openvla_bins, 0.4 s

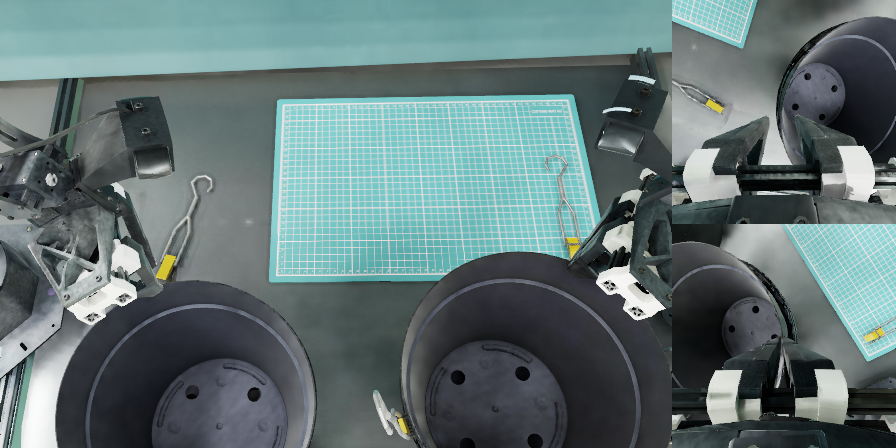R 229 37 577, -46 37 81, 52 -62 58, 1. L -180 45 586, 37 48 79, 36 71 -60, 27. Camera 767, -2 -45 -89

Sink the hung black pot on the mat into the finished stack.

128 129 130 127 128 128 0 128 128 128 128 128 128 127
